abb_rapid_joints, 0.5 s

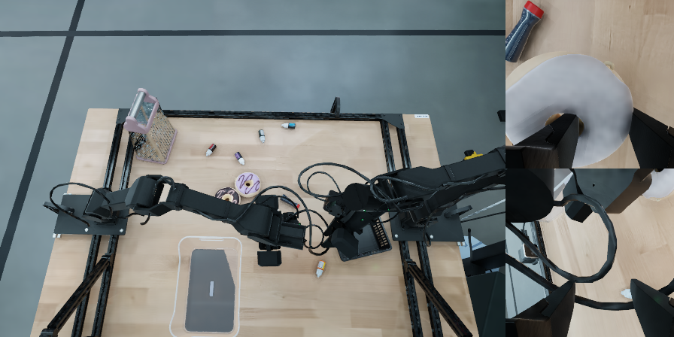R joints 14 64 49 -36 -11 45, -103 -166 186, -34 57 -75, 78 -28 -56, 40. L joints -10 135 116 -62 -16 -12, -51 -34 61, 25 -19 -95, -97 -6 -24, 31. Camera -295 20 1034, 41 0 -91, 1 -100 0
T_ROB_R: MoveAbsJ [14.4,64.0,49.5,-35.6,-11.5,44.7], vmax, fine, tool0;
T_ROB_R: g_MoveTo 40.0;
T_ROB_L: MoveAbsJ [-10.3,134.8,115.6,-61.8,-16.3,-12.1], vmax, fine, tool0;
T_ROB_L: g_MoveTo 31.3;

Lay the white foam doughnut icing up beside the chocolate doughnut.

T_ROB_R: g_MoveTo 40.2;
T_ROB_L: MoveAbsJ [-4.1,138.1,120.3,-76.3,-3.1,-14.8], vmax, fine, tool0;
T_ROB_L: g_MoveTo 16.0;
